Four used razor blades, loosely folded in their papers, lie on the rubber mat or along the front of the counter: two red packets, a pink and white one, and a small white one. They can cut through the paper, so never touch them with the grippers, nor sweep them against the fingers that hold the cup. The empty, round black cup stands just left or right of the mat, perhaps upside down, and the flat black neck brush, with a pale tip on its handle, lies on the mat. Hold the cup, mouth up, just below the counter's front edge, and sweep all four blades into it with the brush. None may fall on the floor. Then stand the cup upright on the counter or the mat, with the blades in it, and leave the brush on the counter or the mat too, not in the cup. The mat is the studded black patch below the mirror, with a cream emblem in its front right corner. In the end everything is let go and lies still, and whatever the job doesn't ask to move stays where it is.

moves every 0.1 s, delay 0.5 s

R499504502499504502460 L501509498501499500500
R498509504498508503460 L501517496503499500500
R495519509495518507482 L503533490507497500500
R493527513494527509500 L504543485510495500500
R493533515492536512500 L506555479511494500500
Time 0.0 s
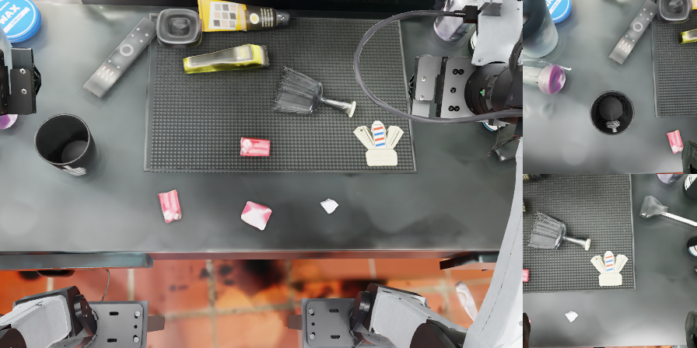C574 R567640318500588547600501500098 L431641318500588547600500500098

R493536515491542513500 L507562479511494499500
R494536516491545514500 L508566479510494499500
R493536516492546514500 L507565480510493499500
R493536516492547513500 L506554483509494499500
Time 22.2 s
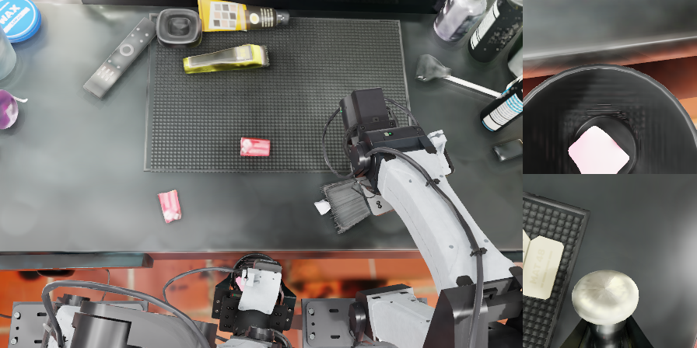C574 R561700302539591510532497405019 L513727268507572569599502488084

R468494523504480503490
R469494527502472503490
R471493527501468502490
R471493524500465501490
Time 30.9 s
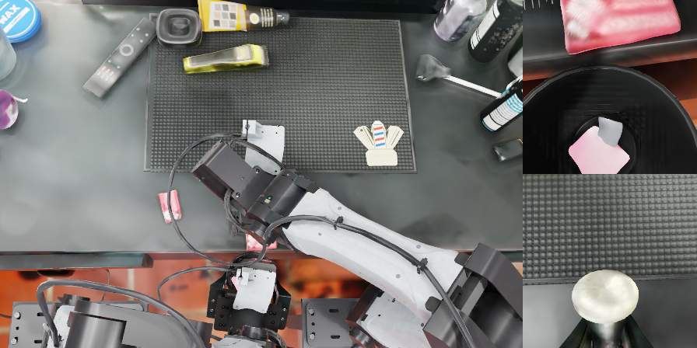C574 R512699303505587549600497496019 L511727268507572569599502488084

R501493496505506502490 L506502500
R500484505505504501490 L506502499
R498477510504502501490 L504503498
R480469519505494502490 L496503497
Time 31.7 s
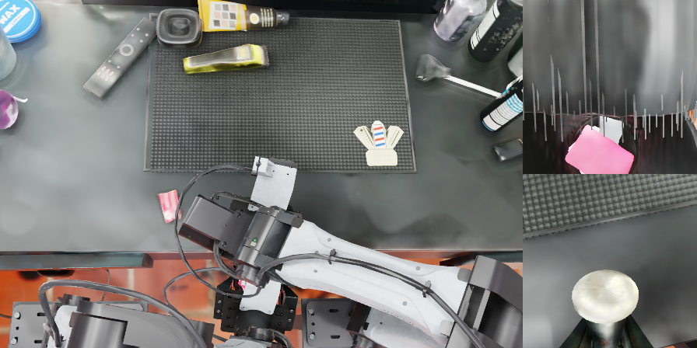C574 R516698291514587547598495481019 L514726268508572569599500488084

R427490535501461497490 L460498496
R425492535501460497490 L461497497
R424493535501459497490 L461498498
R425497534501459498490 L466499500
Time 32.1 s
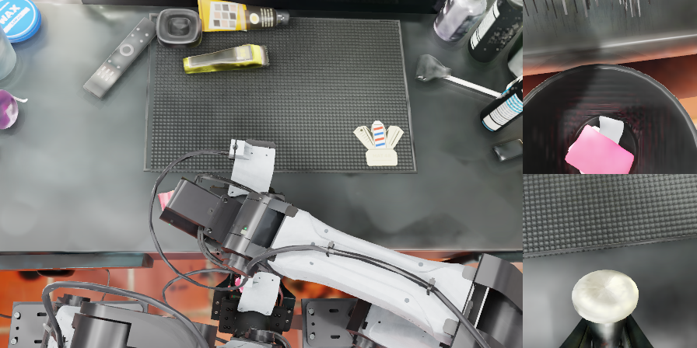C574 R500690298500586552600501498019 L509727267506572569599503488084

R426499533501460499490 L471500502
R438507528502467500490 L480501503
R449514525502473501490 L486501503
R468519518502482501490 L492501502
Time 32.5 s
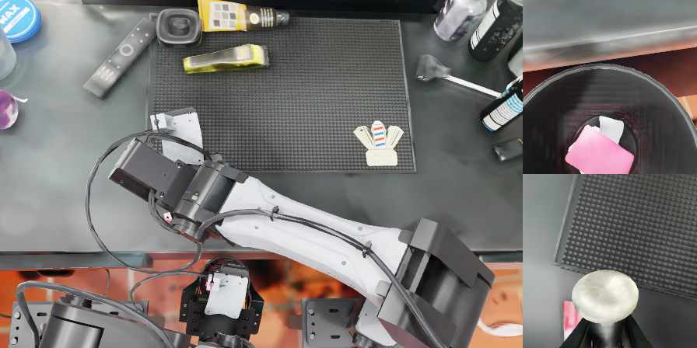C574 R477689307482586548594500535019 L496726267506571570599504488084

R480520514502489501490 L493501502
R495512504501494501490 L494502501
R506509496501497501490 L493502501
R519508484 L493502501
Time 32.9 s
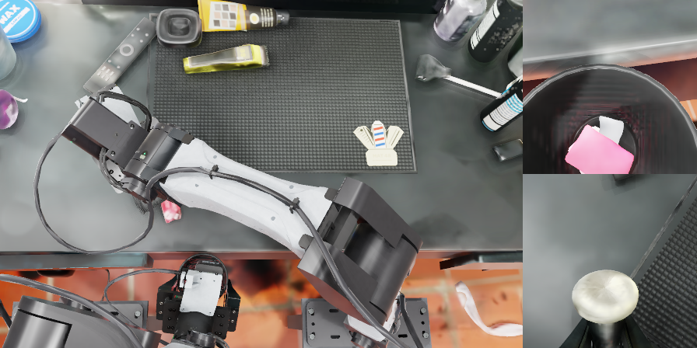C574 R458693314469587539577500564019 L490726268506571570599502489084

R526500476 L493501501
R526491478502502502490 L494501501
R522489481502504503490 L495501500
R521492491502512502490 L497501500
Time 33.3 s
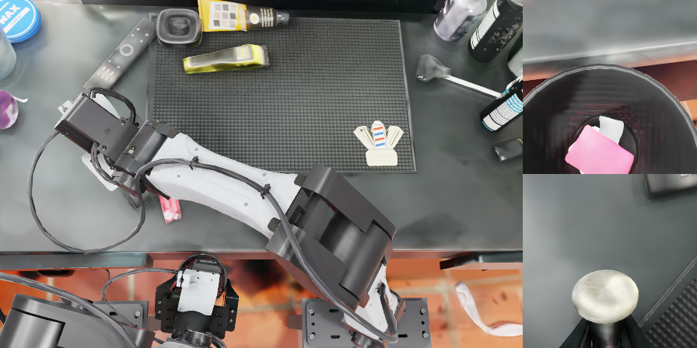C574 R455700314465586536572500570019 L490726268508571570599501489084

R521495499502518502490 L498501500
R521495505502522502490
R522496507502525501490
R520495508502524501490
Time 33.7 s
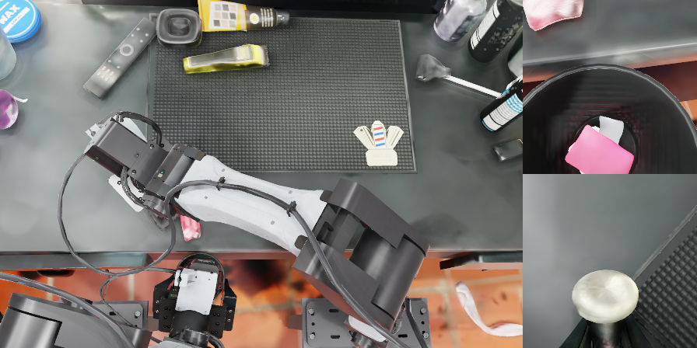C574 R465700306466587536571499570019 L489726268507571570599501488084

R518494508503523502490
R514494507503519502490
R511494507503515502490
R507494507503510502490
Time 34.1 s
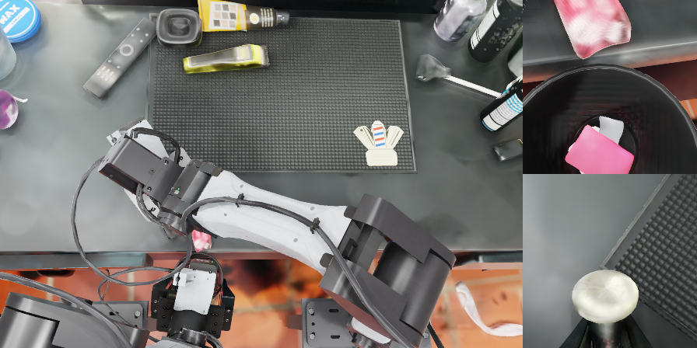C574 R472700305473587541582499557019 L488726268507572569599502488084

R504494506503506501490
R502494505503504501490
R501494505503503501490
R501494505503502501490
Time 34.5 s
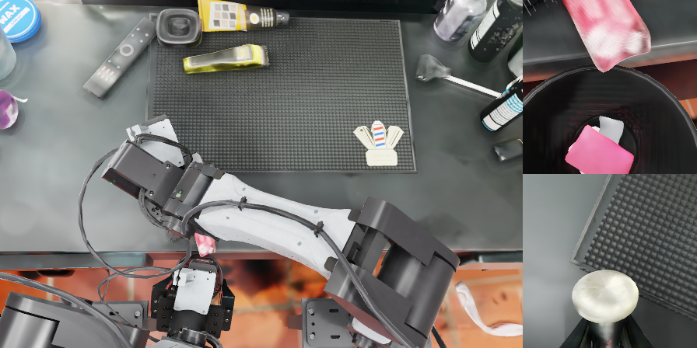C574 R476700305481587545592499540019 L488726268507572569599502488084

R501494505503502501490
R501495504503501500490
R500496503
R500498502
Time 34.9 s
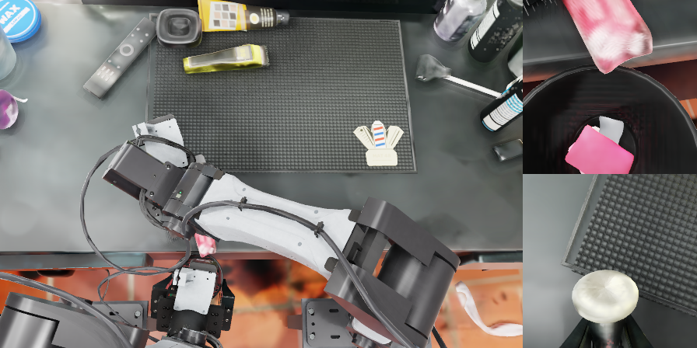C574 R477700306483587546593499537019 L488726268507572569599502488084

R499498502
R499499501
hold
hold
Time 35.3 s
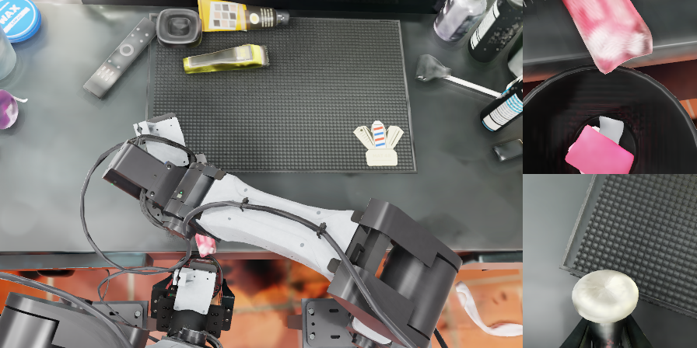C574 R477699307483586548594499535019 L488726268507572569599502488084

hold
hold
hold
L503500498
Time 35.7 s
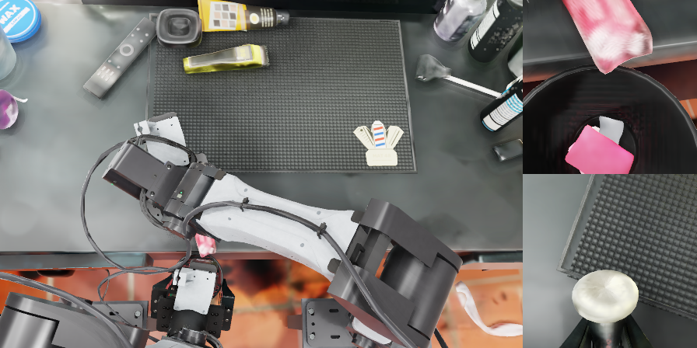C574 R478699307483586549594498535019 L488726268507572569599502488084

L506500497
R499499499 L511500497
R500499498 L517500497
R502499491 L517501498
R505499484 L514501500
R510500475 L509501501
R514502469 L508501500
R515504468498503499490 L507501499
R515505470498503499490 L506501499
R513504480499504499490 L506501499
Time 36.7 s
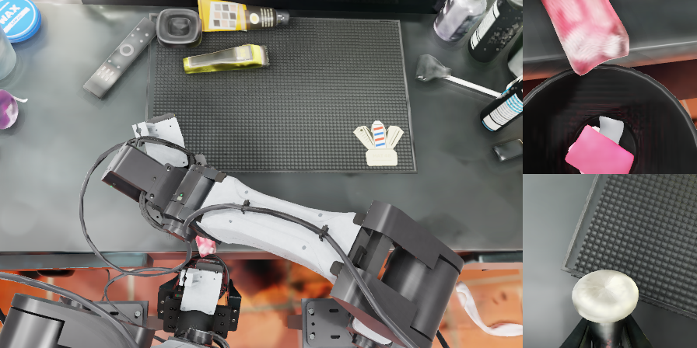C574 R477698305482585549593499537019 L491726268507572569599501489084

R511503487499504499490 L506500499
R509495497499504499490 L505499499
R508488502498503499490 L504497499
R514482515495504499490 L502488498
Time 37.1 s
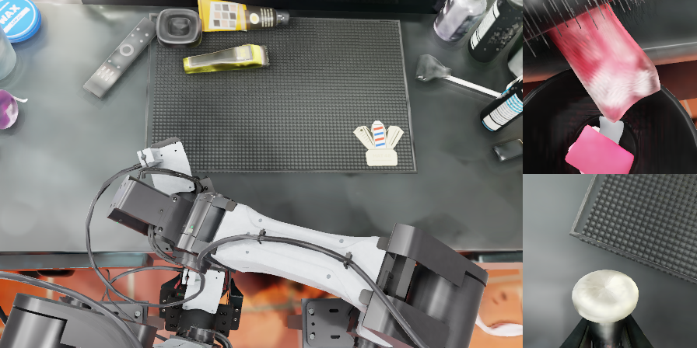C574 R480697295481585549592499538019 L492726268507572569599501488084

R517475527491506501490 L500479497
R529480542485508502490 L501462496
R536489547480508502490 L506448494500500495490
R542501548476507501490 L509439496499500493490
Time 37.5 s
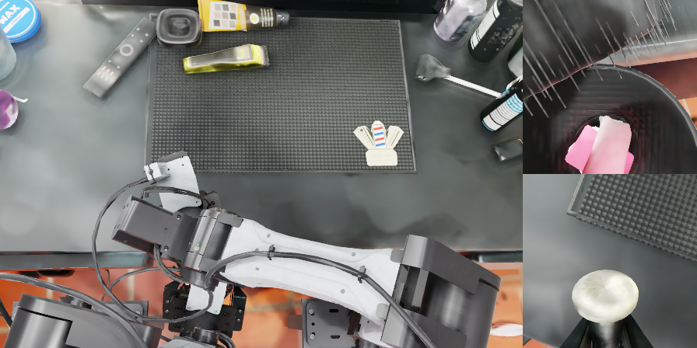C574 R484697291484586548593497537019 L493726268508572569599501488084

R541509547474505500490 L510436498499501493490
R541518546472504500490 L508444514499503493490
R540521547473504502490 L506453529499504494490
R539521549474505503490 L498469549500507499490
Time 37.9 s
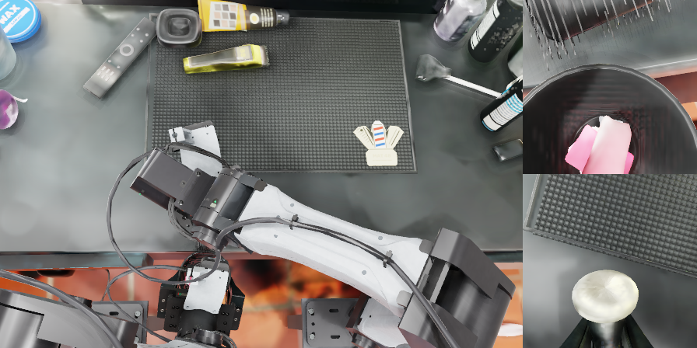C574 R496691304493592539597498524019 L491716268502571570599508488084

R540522549475505503490 L495482561502512502490
R533527543479504504490 L488500557503515508490
R527531537483504504490 L482517546502517515490
R514533522488501504490 L489526524499516515490
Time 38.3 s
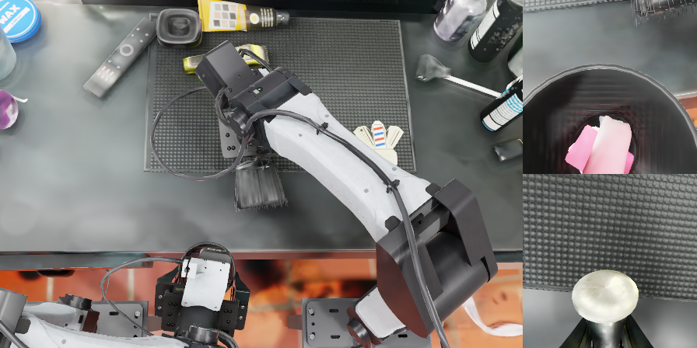C574 R513694322502599512599497510019 L493698272507573568599500490084

R505533512493500504490 L496526509497514511490
R500525504495500504490 L501520498496511507490
R498519502496500504490 L501515496496508504490
R499515499496501504490 L501510495497505502490
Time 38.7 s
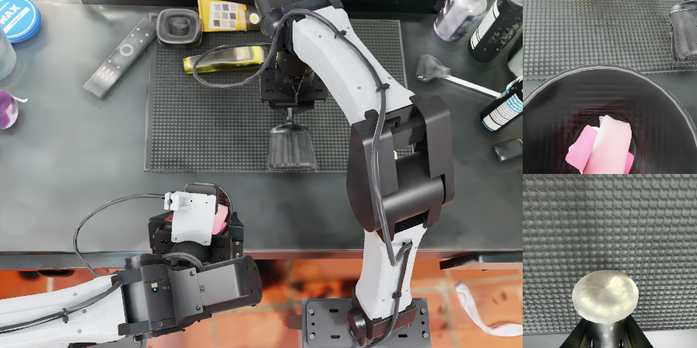C574 R527701337505599488600495501019 L491693294512569571599493489084

R499513498496501503490 L501507495498504500490
R500512496495501503490 L501506495498503499490
R500512495495501503490 L501505496498502499490
R500512495495501503490 L502504496498502499490
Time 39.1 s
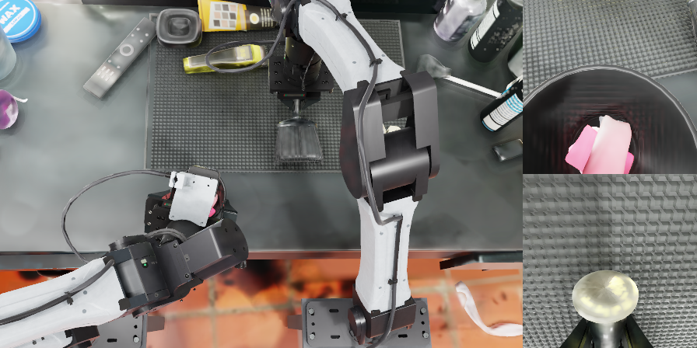C574 R528707340505599484600496502019 L489699297512571569598502480084

R500512495495501503490 L502503496498502498490
R501511495495501502490 L501503496
R501508496496501501490 L501502497
R500504498 L501501498
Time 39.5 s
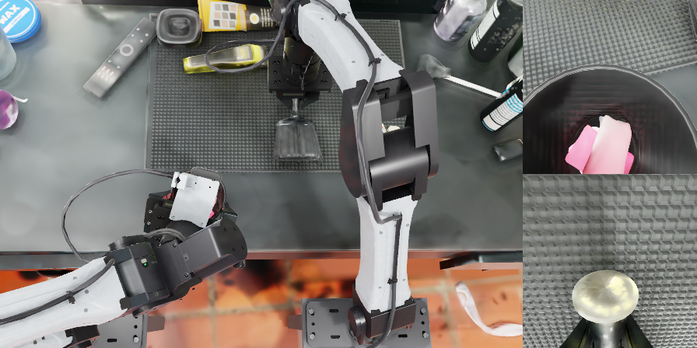C574 R528708341504599486600496502019 L489700297512572569598504479084

L501501498
hold
hold
hold
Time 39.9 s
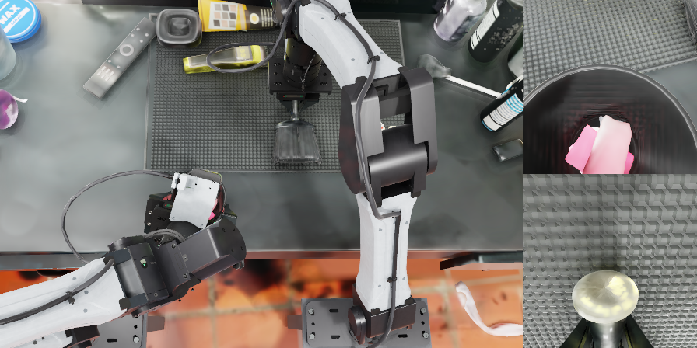C574 R528711341502598482600498501019 L489700296514572568597502478084

hold
R500501500500500500540 L500500500500500500514
R500501500500500500540 L500500500500500500514
R500500500500500500530 L500500500500500500513
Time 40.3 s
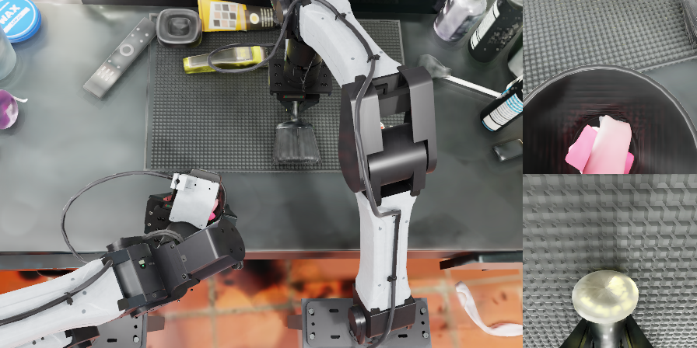C574 R528711341502598482600499501019 L489700296515572567597502477084

R500498501 L499502499
R500497501 L499502499
R500497501 L499502500
R500497501 L499502500
R500497501 L499502500
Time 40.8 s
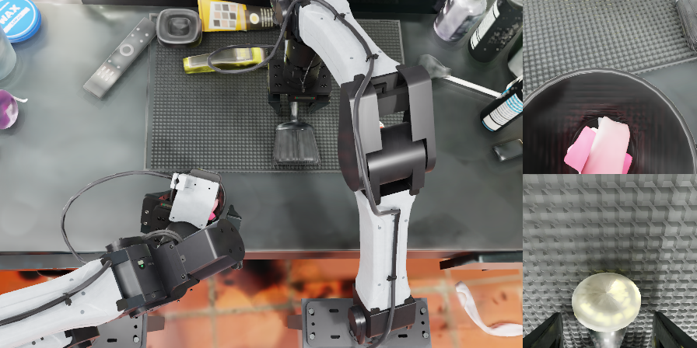C574 R528711340501598481600499501059 L490700296515572568597501477097

R500496501 L498499497
R500494501 L498496494
R500482501 L496485486
R500470502 L497473478
R498456507504500501500 L501458475502498494500
R497446510506500501500 L504450474503496490500
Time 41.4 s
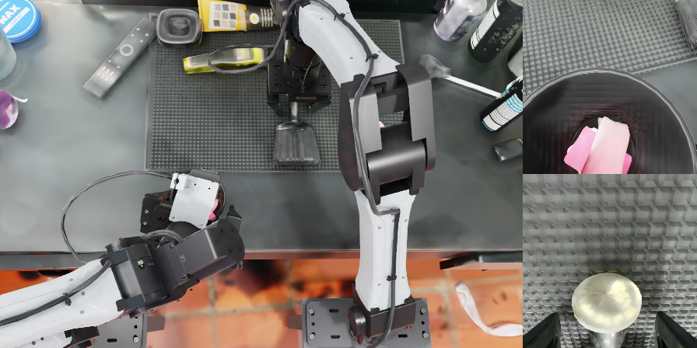C574 R528711340501598481600499501060 L489700296515572568597501477097

R497450511507500502500 L505457480503494489500
R497457511508500502500 L506465487503493488500
R498471508506500502500 L506477495503494490500
R499480506505500501500 L506483499502495491500
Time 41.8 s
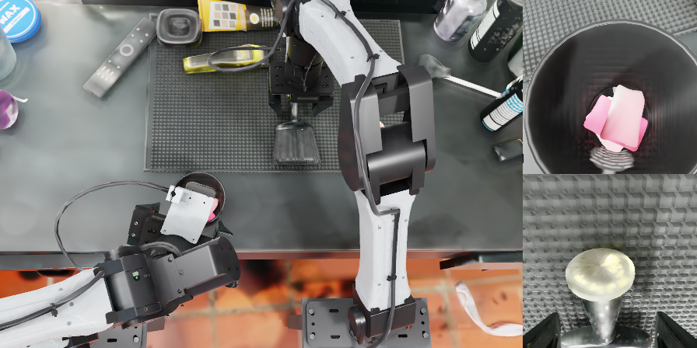C574 R529706338503597476600497501060 L484697288510576564596510473097

R499485506505500501500 L505487501502496493500
R499487505505500501500 L505488501502498494500
R499487505505500501500 L506488500502499495500
R499487505505500501500 L506489500501499495500
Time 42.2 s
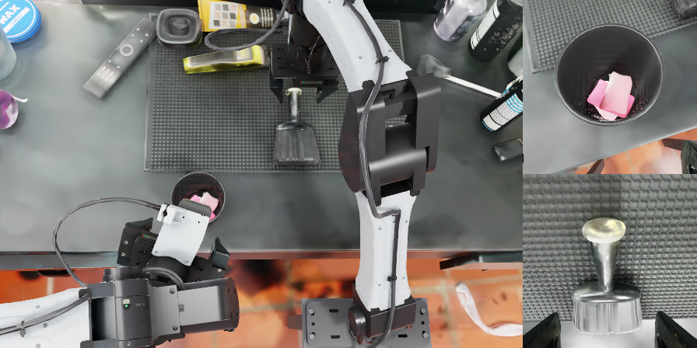C574 R528696339502597477600498501060 L485688282512574566596507475097

R499488505505500501500 L504491500501499496500
R499490504504500501500 L502495500
R499495502 L501497500
hold
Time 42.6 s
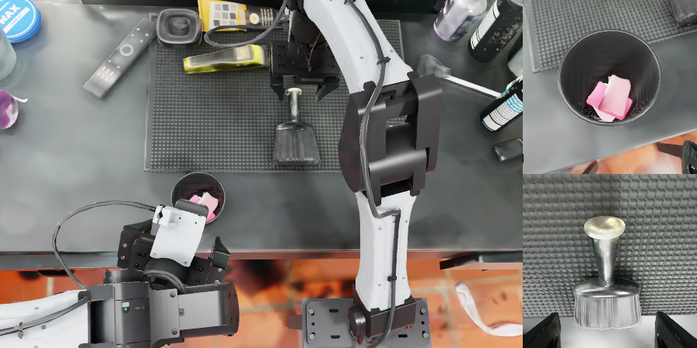C574 R528695339502597477600498501060 L485687282513573567597505477097

hold
hold
hold
hold
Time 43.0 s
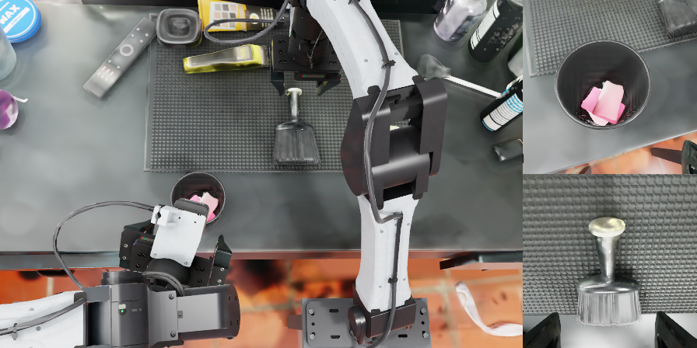C574 R528692341501598481600499501060 L486685282514572568597502478097

hold
hold
hold
hold
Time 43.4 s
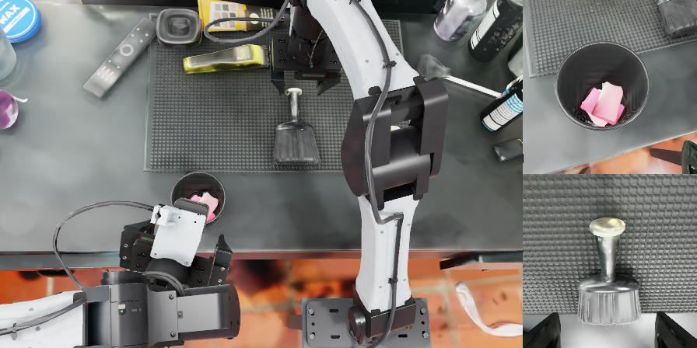C574 R528692341501598481600499501060 L486685282514572568597502478097

hold
hold
hold
hold
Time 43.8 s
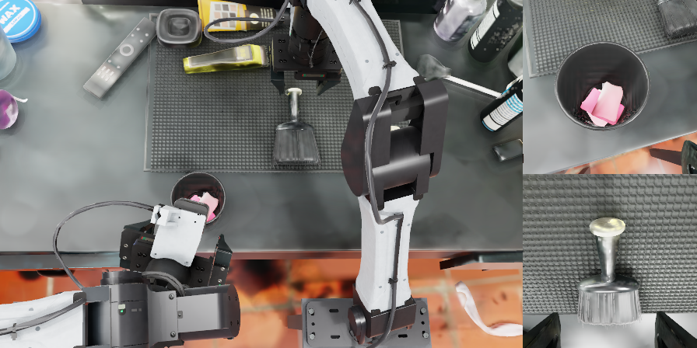C574 R528692341501598481600499501060 L486685282514572568597502478097

hold
hold
hold
hold
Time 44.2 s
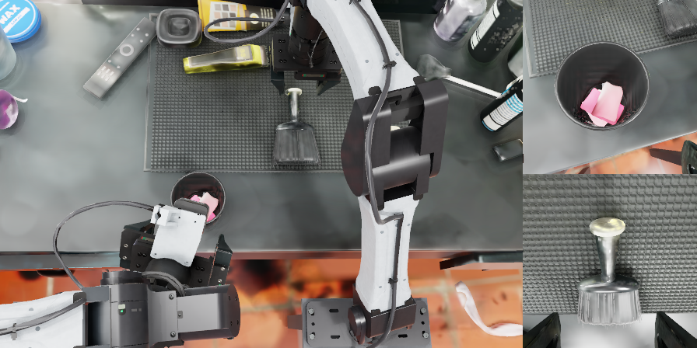C574 R528692341501598481600499501060 L486685282514572568597502478097

done
